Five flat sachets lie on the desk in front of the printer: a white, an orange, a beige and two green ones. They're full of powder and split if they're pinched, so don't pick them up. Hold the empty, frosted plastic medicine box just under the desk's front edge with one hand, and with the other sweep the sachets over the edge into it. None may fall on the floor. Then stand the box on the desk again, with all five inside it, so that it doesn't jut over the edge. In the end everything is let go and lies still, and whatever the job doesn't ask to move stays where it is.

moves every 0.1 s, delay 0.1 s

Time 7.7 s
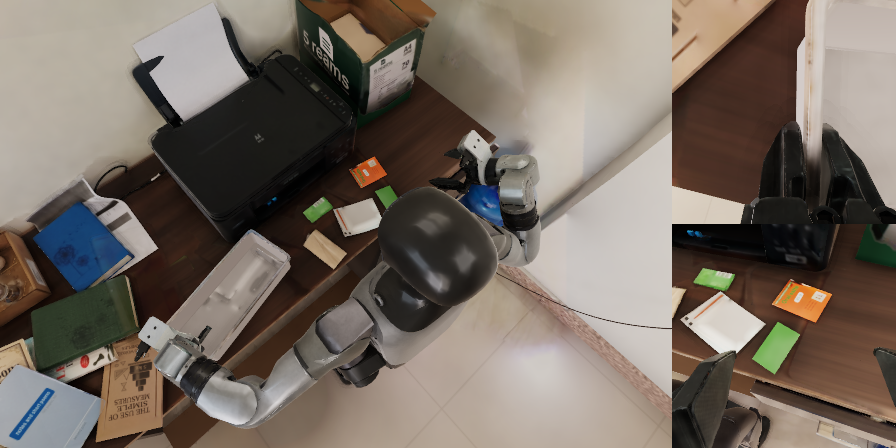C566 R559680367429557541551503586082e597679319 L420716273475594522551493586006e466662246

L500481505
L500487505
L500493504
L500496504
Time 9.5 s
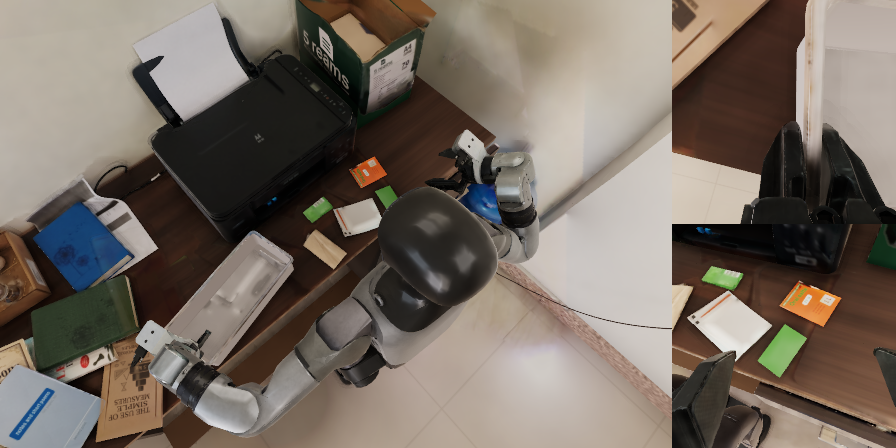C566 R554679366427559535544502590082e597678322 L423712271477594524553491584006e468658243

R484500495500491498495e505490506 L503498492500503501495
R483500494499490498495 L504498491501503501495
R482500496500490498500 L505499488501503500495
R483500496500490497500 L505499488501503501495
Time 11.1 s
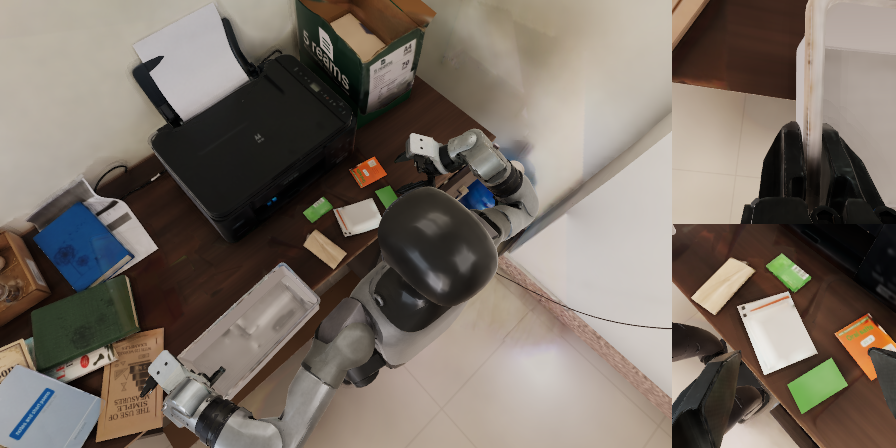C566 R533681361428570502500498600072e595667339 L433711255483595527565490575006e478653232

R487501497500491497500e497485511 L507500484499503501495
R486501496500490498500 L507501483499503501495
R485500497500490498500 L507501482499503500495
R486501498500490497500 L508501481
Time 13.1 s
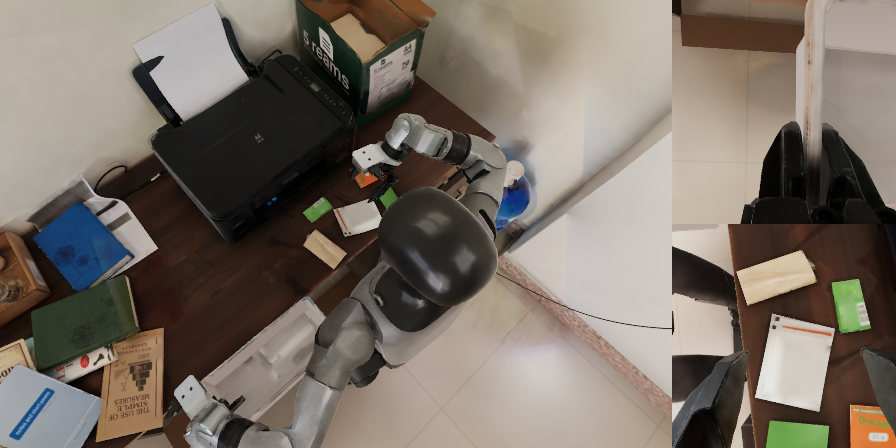C566 R514687355452581467444501583066e576658356 L441726244489596524571491570006e483659229

R489500502504491499500 L507520489497499498495
R489500502504491499495 L506520490498499499495
R489499502504490500495e488491505 L506521490498499499495
R489500501504489500500e489490505 L506521491497499498495
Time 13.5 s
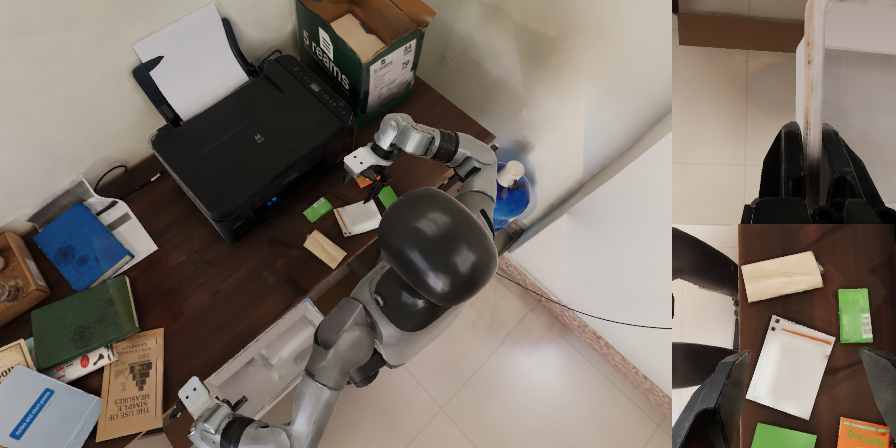C566 R511689354459584464433500574062e571657358 L441732244489596525571491570006e482663231

R490500500503490500500 L506520490497499498495
R489501498503489500500 L507518494497499498495
R488500500504488500500 L506516500497500498495
R487500501506487500500 L506515504497500498495
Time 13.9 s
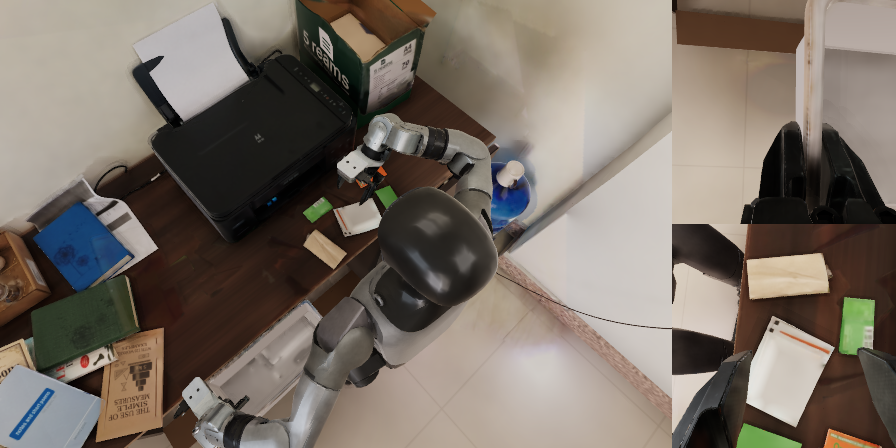C566 R508691353466585460424500565062e567656359 L441737244489597523570491570006e482667232

R490498503505491501500 L506511501497500498495
R491498503505492501500e492489503 L509509501499499499495
R491498502505491502500e491488503 L510508504501500501495
R489499500504489502500 L510506511503500502495
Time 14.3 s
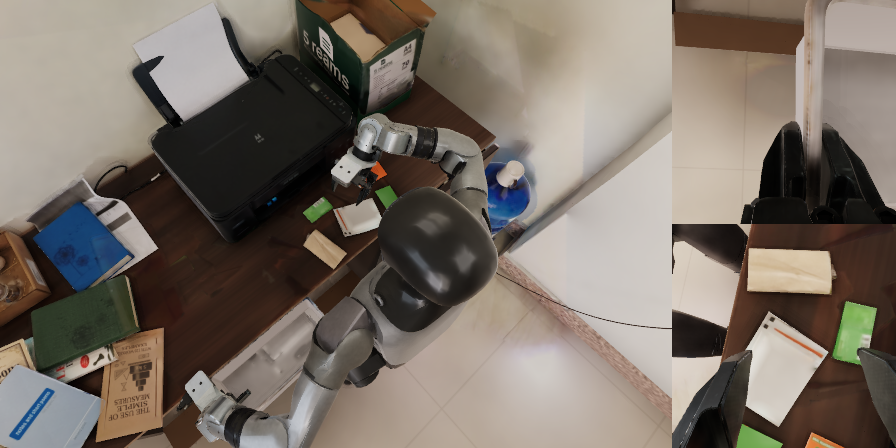C566 R506692354472588461418499557062e563655360 L441739247488596524571491570006e481669233

R490499498503491501500 L507504510503500502495
R489498500504491502494 L508504511503499502495
R489498502506490502494 L511505510503499502495
R488499502506489502500e486491501 L513505512503500502495
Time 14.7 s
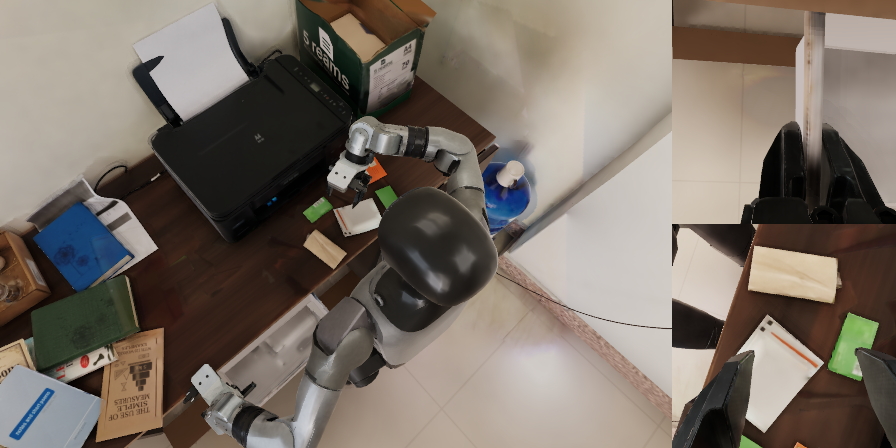C566 R504695352477588459411498546057e559654360 L442741253484595528571492570006e484670232

R489497502506490502500e488488501 L511504510503500502495
R490499501505490502500 L512504510503500502495
R490500498504490502500 L514504509503499502495
R489499500506489502500 L515504511503500502495
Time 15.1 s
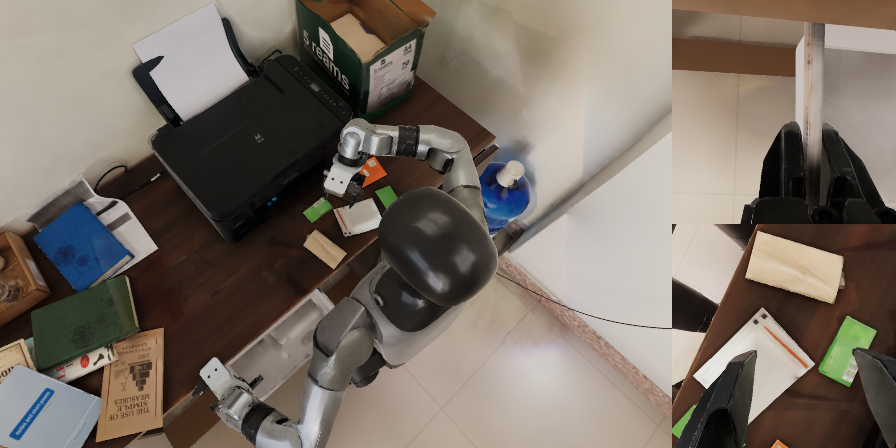C566 R502697352482590461407497536056e555653360 L445741256481593531571492570006e487672231

R489497502506491502500 L514503510503500501495
R489498503506491502500 L514503510503500501495
R489498502507490503500e489490500 L516504509503500501495
R489498502508489503500e488488500 L518505510503500501495
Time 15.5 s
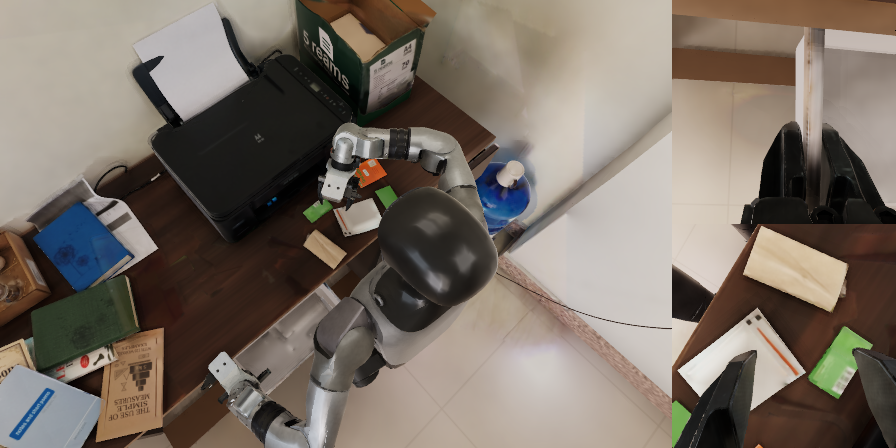C566 R500699351487592463403496525056e552654360 L448741260478591534572491569006e490673230

R490499501506491503500 L517505510502500501495
R490500499505491502495 L517504510502500501495
R489499500506491503495 L517504510
R488498502508490503500 L518504510501501500495
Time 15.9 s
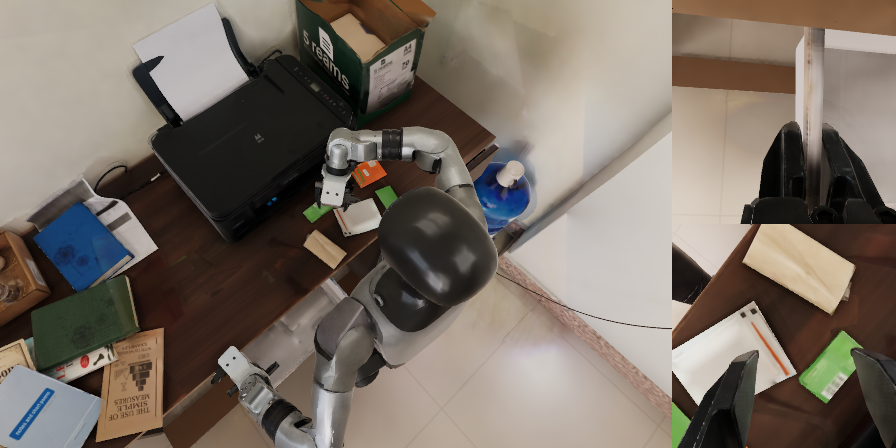C566 R498701350491594467401495513053e548652360 L452742264475589537571491570006e494674230

R489498503507491504500 L518504508
R489498502508491504500 L519504508
R489499502508491504500e490490498 L519503508
R488499502509490503500e488489498 L521503509500500499495
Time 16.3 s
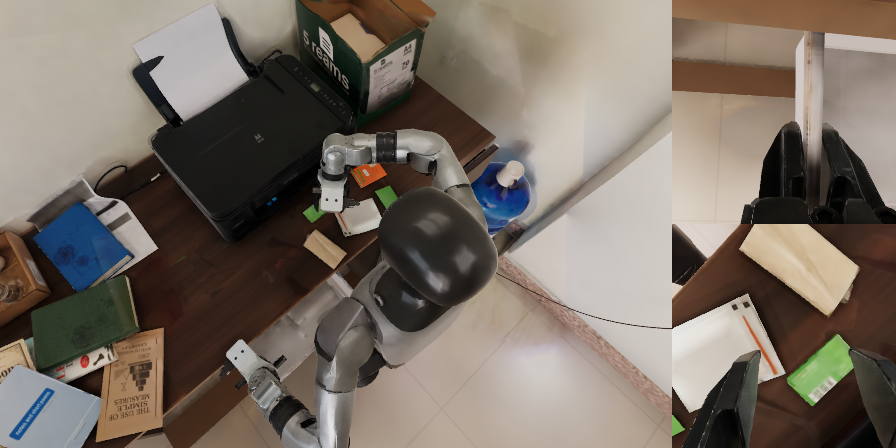C566 R497704350493596473400493502052e546653359 L455742268474589538572491569006e496675230

R489499501507491503500 L520503509
R490500501507492503500 L520503509
R489500502508491503500 L520503509
R488500502509490503500 L521503511
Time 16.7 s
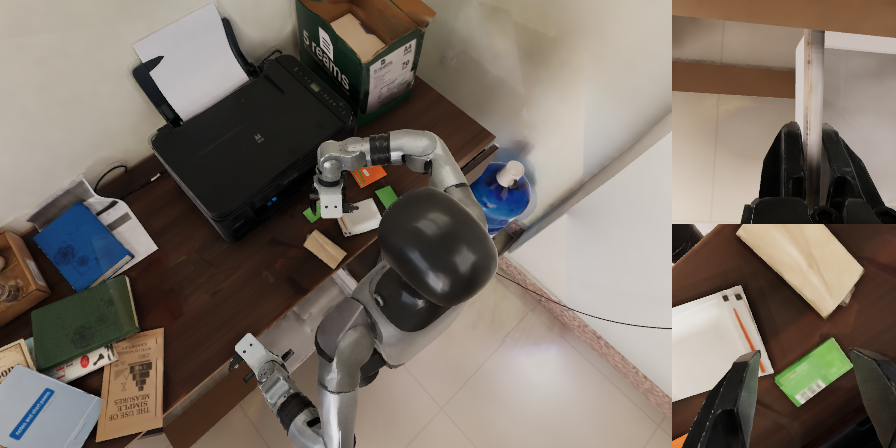C566 R495706350494598479401492491052e543651358 L459742272473588538572492569006e498676230

R489499502509492504500 L520503510
R489498503509493504495 L520503510
R489499502509492504495 L520502511
R488500502510491503500 L521502512
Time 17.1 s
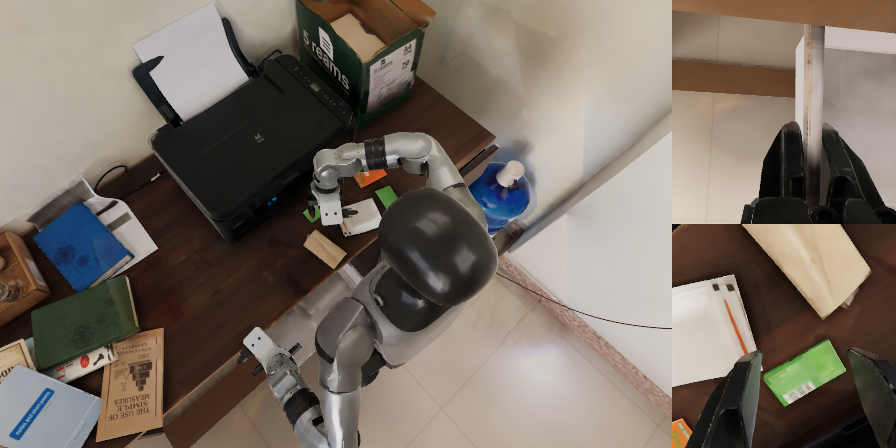C566 R494709350495599486402492481049e541652357 L463742275473589538571492570006e500678231

R489499501509491503500 L520502512
R488499501510492504500 L520502512
R489499501510492504500 L520502512
R488500501510492504500 L521501513
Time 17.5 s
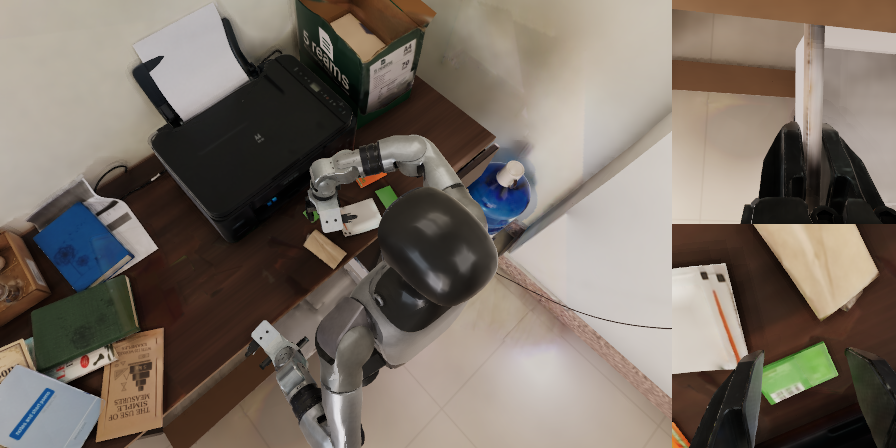C566 R492712349494600496405493470047e538653356 L468742279473589538571492570006e502680232

R488499502510492504500 L520501512
R489499502509493504500 L519501512
R489498502509494503500 L518501511
R489497502508495503500 L518501510
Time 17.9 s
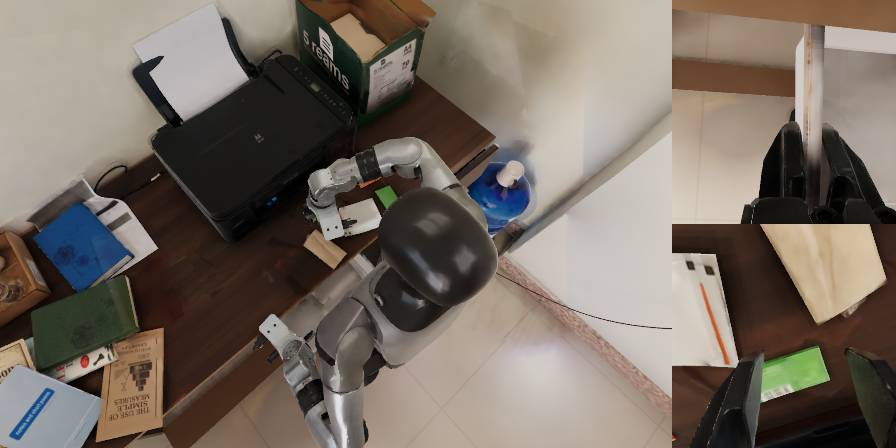C566 R491715349493600504407495462047e537653355 L471743282473589537571492570006e504681233

R489497502508495503500 L517501509
R490496502507496504500 L516501509
R490496502507496504500 L515501509
R491495502506497503500 L514500508
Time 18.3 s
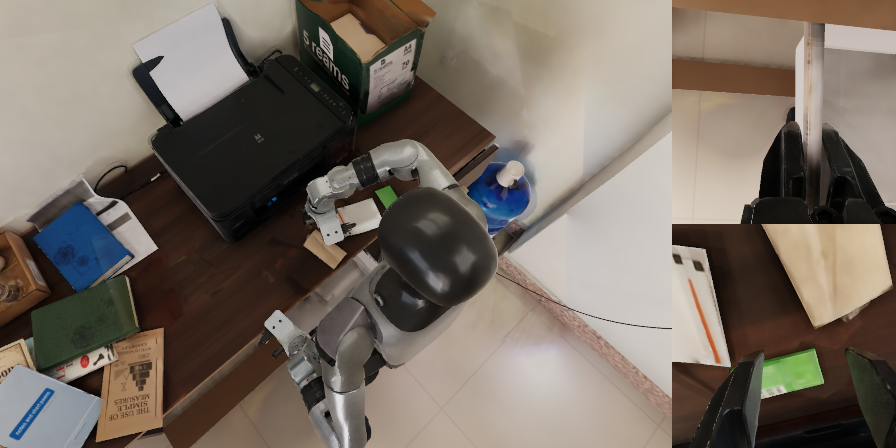C566 R490717349492599510409497458047e535654355 L474743284473589537571492570006e505682234

R491495501505497503495 L514500508
R491495501505497503495 L514500508
R491495501505497503500 L514500508
R491495501505497503500 L513500508
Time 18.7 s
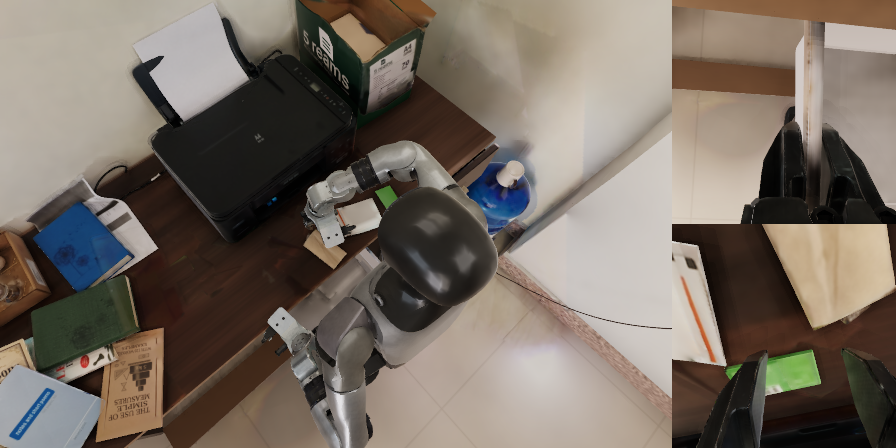C566 R489717349491599513410498456043e535654354 L475743285473589537571493570006e506683234

R491495502505497503500 L513500508
R491495502504497503500 L513500507
R491495502504498503500 L513500507
R491495501504498503500 L512500507
